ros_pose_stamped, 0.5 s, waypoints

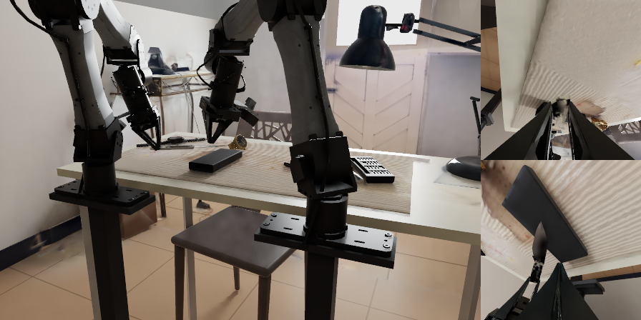R 248 102 81, -3 27 -96, -61 -76 -20, 0. L 205 239 63, 14 -31 -94, 86 51 -4, 25. Camera -556 -332 279, 88 39 -27, 41 -91 0
right_pose: {position: {x: 0.2478, y: 0.1019, z: 0.0811}, orientation: {x: -0.937, y: 0.320, z: 0.059, w: 0.127}}
right_gripper: {position: 0.0000}
left_pose: {position: {x: 0.2048, y: 0.2392, z: 0.0631}, orientation: {x: 0.483, y: 0.859, z: -0.102, w: 0.137}}
left_gripper: {position: 0.0254}

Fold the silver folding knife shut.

right_pose: {position: {x: 0.2523, y: 0.1065, z: 0.0848}, orientation: {x: -0.935, y: 0.322, z: 0.056, w: 0.137}}
left_pose: {position: {x: 0.2085, y: 0.2395, z: 0.0667}, orientation: {x: 0.482, y: 0.859, z: -0.085, w: 0.151}}
left_gripper: {position: 0.0000}
